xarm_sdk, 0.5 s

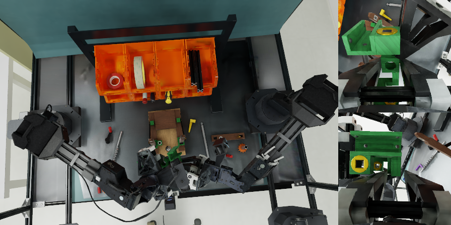R -198 -25 291, 35 90 -25, 36 -38 -85, 26. L -190 8 292, 36 -37 -85, -92 -28 -27, 28. Camera -198 -10 1043, 22 -1 -98, -8 -100 0
right.set_servo_cartesian([-198.4, -25.3, 291.5, -106.4, -27.1, -13.4])
right.set_gripper_position(391)
left.set_servo_cartesian([-189.8, 7.8, 291.7, -162.4, -26.6, -81.0])
left.set_gripper_position(419)

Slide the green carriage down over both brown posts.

right.set_servo_cartesian([-197.1, -25.3, 291.5, -105.9, -26.9, -13.7])
right.set_gripper_position(0)
left.set_servo_cartesian([-191.1, 8.7, 290.2, -162.5, -26.3, -81.5])
left.set_gripper_position(0)
